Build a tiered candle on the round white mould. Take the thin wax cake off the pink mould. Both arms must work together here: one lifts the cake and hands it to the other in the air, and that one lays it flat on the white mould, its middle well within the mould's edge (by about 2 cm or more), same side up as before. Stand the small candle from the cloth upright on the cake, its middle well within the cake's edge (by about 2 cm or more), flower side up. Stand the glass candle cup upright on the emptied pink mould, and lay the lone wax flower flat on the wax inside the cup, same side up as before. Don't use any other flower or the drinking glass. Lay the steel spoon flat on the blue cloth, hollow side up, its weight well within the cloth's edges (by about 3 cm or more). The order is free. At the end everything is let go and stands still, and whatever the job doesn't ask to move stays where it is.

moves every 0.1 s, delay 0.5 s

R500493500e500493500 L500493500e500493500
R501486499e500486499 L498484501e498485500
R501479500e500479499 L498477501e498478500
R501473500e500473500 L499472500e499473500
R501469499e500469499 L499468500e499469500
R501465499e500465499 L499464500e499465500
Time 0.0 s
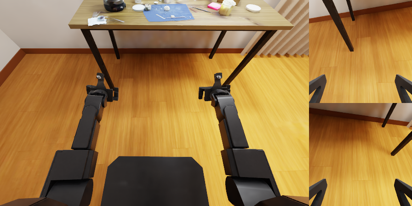C559 R582627352512553584598482497099e584604234 L439630350490555583599516502099e435604233

R501461500e500462499 L499461501e499461500
R501458501e500458500 L500456502e500457500
R501458501e500454499 L499454502e501454500
R501458501e499450499 L498454501e501450499
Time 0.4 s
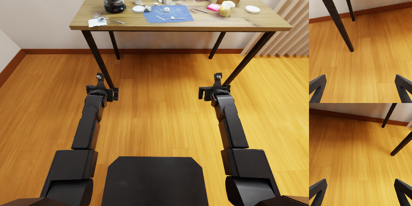C560 R579628352512553584598482497099e582605235 L437631351490555583599516502099e432606234

R501457501e497446499 L499455501e502446499
R501456502e496443499 L499455502e503442499
R501456502e495439499 L500455502e504439499
R501455503e494435499 L501455502e505435498
